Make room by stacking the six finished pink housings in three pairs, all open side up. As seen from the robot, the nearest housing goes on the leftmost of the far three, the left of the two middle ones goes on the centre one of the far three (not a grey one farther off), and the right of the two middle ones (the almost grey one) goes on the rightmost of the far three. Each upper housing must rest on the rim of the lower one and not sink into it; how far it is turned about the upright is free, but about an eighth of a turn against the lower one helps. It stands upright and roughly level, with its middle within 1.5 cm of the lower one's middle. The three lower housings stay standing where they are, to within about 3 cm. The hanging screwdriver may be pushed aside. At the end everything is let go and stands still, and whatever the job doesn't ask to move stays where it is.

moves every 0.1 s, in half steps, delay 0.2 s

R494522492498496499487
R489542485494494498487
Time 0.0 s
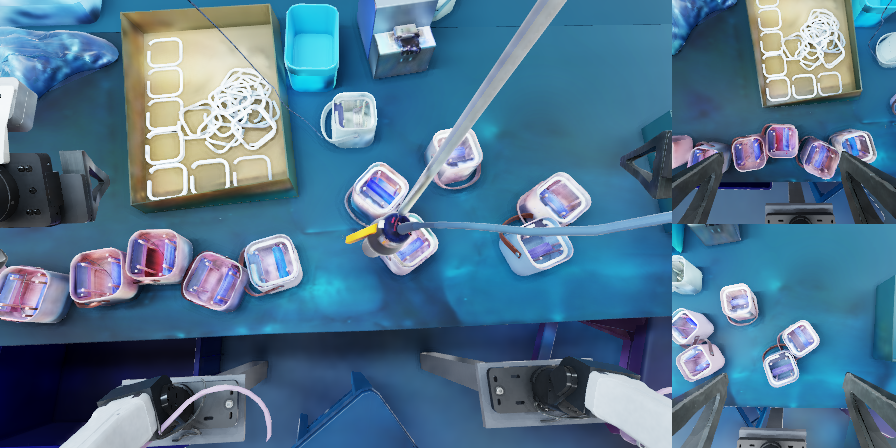C572 R598596303495587549600501507090 L422597292498588548600500504090

R484564475492490498479
R478566474495486497486
R479558476499486496493
R481558478500484494486
R482560481500484494486
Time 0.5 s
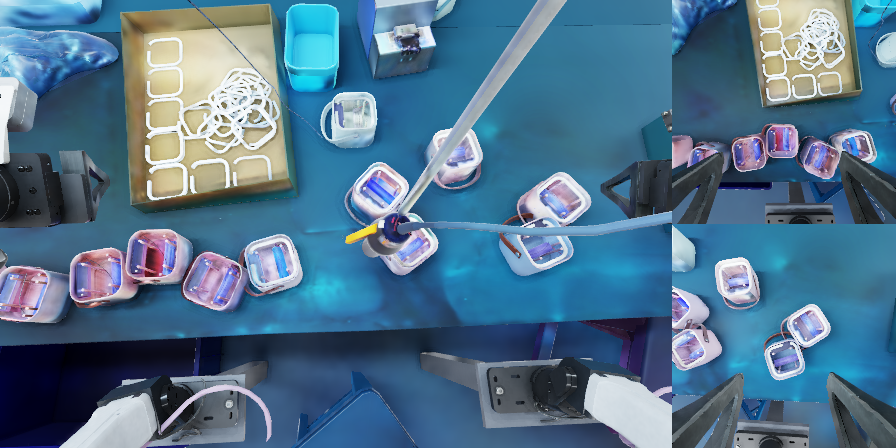C572 R594610297493591540599502512065 L422597292498588548600500504090

R482564481497484495492
R482566483497484495486
R482568483497482495486
R482566483497482495493
R481568485497482495486
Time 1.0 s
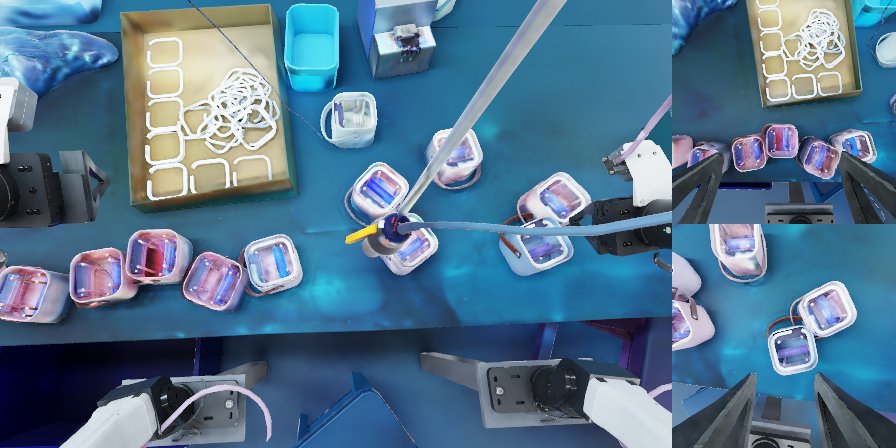C572 R591626291491594534598501522038 L422597292498588548600500504090

R482568489497482495486
R484564492497482495492
R490544497499486496500
R493534502501488496500
R493532504499490496500
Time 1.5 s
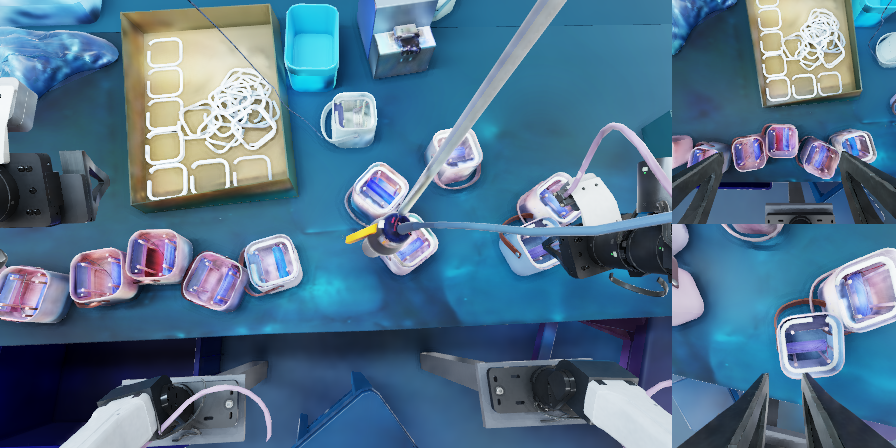C572 R587640287490596527595501532025 L422597292498588548600500504090

R494536500497490497500
R494534498497490497500
R496526499497492497500
R496520501499492498500
R496520501496494499500
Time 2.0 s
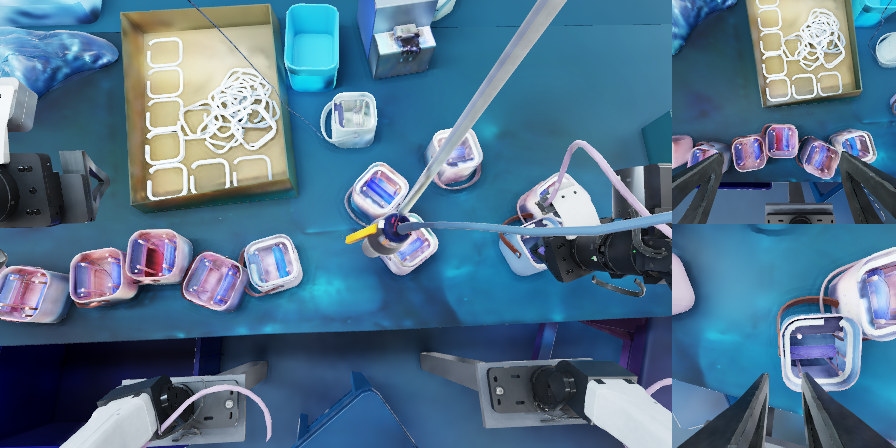C572 R586646287490596525593500537025 L422597292498588548600500504090

R497520497496494499500
R495522495496494499500
R495516495496494499500
R495510497
R497506497
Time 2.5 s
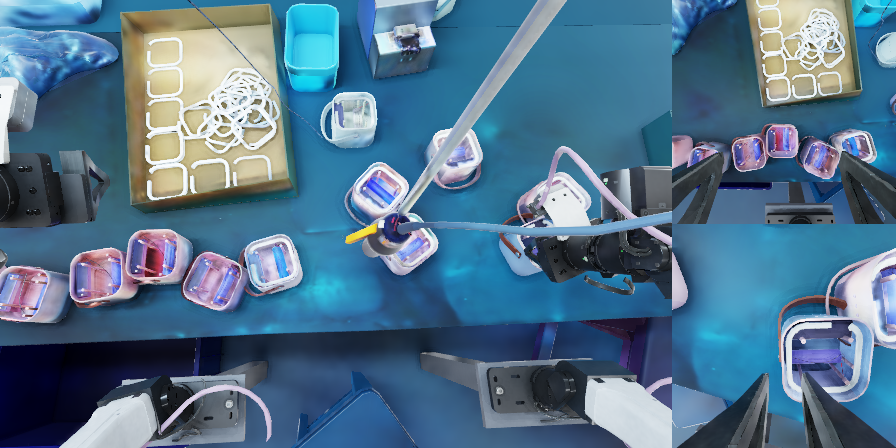C572 R586650287490597523592500539025 L422597292498588548600500504090

R497504497
R499504496
R500504494
R500502494
R500502494
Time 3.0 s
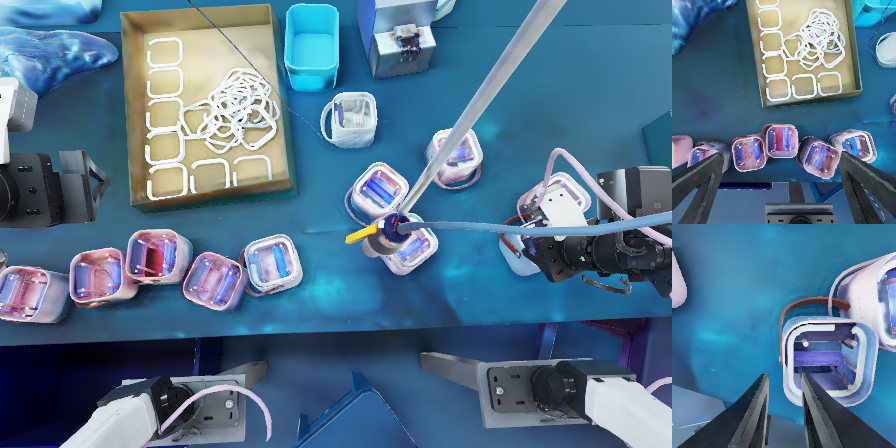C572 R586650287490597523592500540025 L422597292498588548600500504090

R500502494
R499502496
R499502496
R499502496
hold
hold
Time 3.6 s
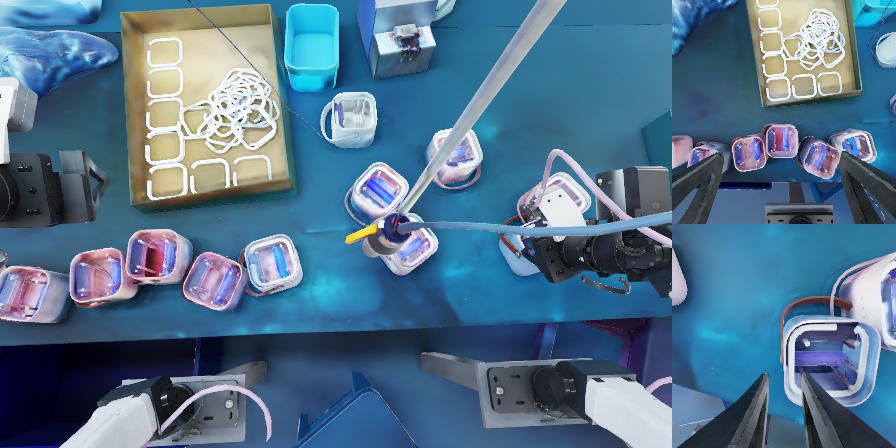C572 R585651287490597522591500541025 L422597292498588548600500504090

hold
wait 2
R501512502
R501520504
R500522506
R499518512
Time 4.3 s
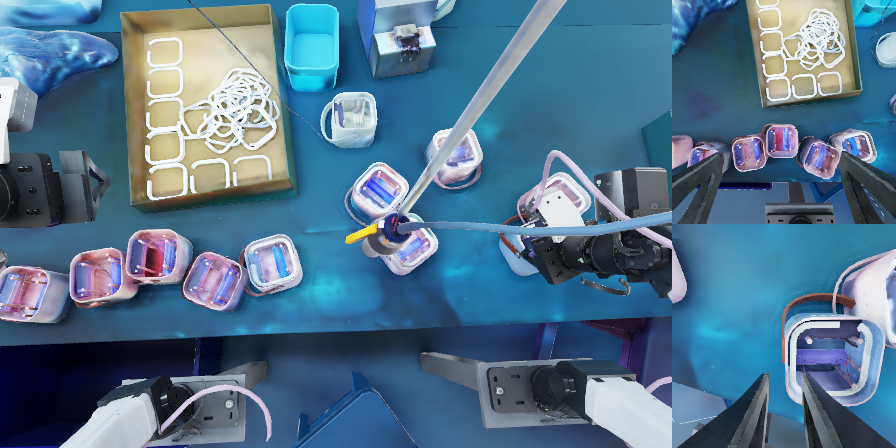C572 R585653285490597520591501541025 L422597292498588548600500504090

R499514518506500500500
R499514518506500500500
R499514518506500500500
R497514518508500500500
R498512516508500500500
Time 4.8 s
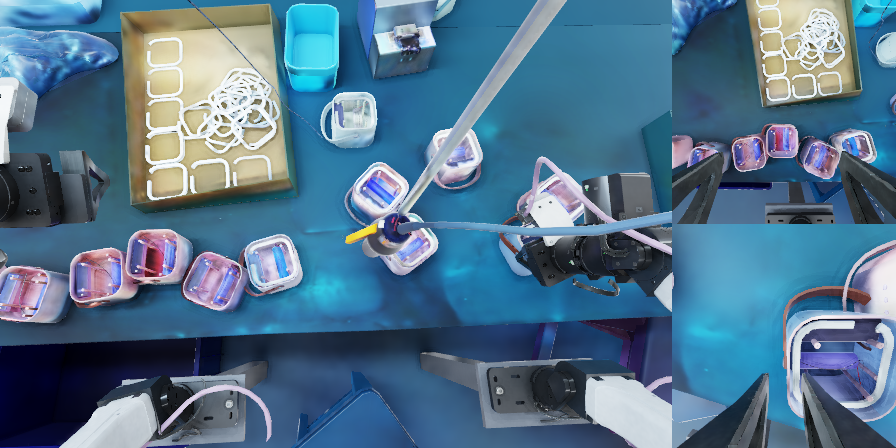C572 R585656286490598519591501541025 L422597292498588548600500504090

R498506516506500500500
R500500516
R500496515
R500494515
R501494513
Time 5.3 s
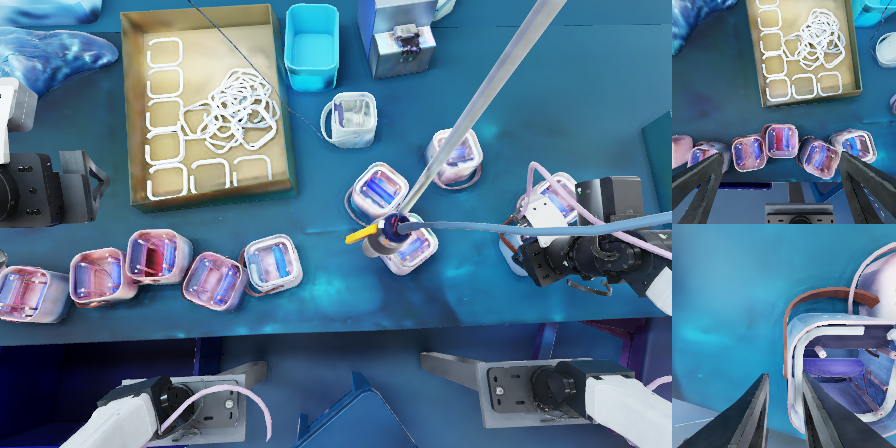C572 R585659286490598520591501542025 L422597292498588548600500504090

R501494513
R501496513
R499496510
R500496506
R501496504
R501498504
